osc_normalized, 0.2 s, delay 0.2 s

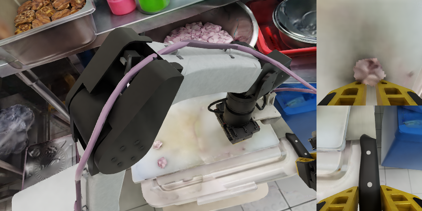R 311 -135 14, 54 46 -70, 65 -76 0, 23. L 313 37 25, -4 -1 -100, -74 -67 3, 10. Camera 51 26 561, 43 35 -83, 41 -90 -17

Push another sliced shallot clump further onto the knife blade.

[0.000, 0.000, 0.000, 0.000, 0.000, 0.000, 1.00, 0.058, -0.090, 0.000, -0.020, -0.031, 0.005, 0.79]
